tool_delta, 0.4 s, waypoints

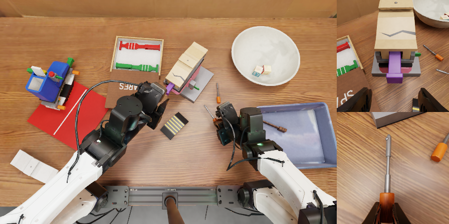R 191 768 200, -34 78 52, 86 3 52, 13. L -20 605 236, 50 48 72, 81 2 -58, 41. Camera 816, 1 95 30, 100 -1 0

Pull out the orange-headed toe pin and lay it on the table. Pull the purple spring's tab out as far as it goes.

R482502518497497503487 L494500500500499500501
